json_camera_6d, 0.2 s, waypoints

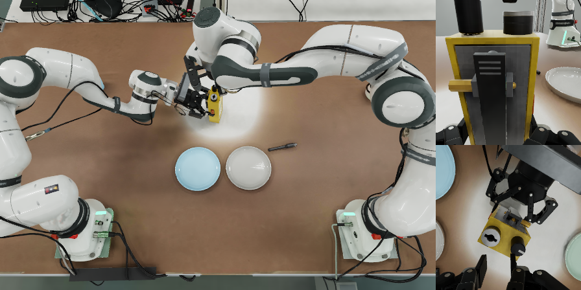R 9 -208 975, 9 32 94, -28 -90 33, 34. L -12 -160 1108, 93 31 21, -23 92 -33, 71. Camera 1055, -1 -35 -94
{"right": {"position": [0.009, -0.208, 0.975], "rotation": [-0.955, 0.297, -0.009, -0.283, -0.900, 0.333], "gripper": 0.034}, "left": {"position": [-0.012, -0.160, 1.108], "rotation": [0.289, -0.258, -0.922, -0.230, 0.916, -0.328], "gripper": 0.071}}

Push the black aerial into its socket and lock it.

{"right": {"position": [0.101, -0.143, 0.980], "rotation": [-0.912, 0.343, 0.224, -0.251, -0.900, 0.357], "gripper": 0.034}, "left": {"position": [-0.014, -0.136, 1.116], "rotation": [0.313, -0.261, -0.913, -0.238, 0.909, -0.342], "gripper": 0.031}}
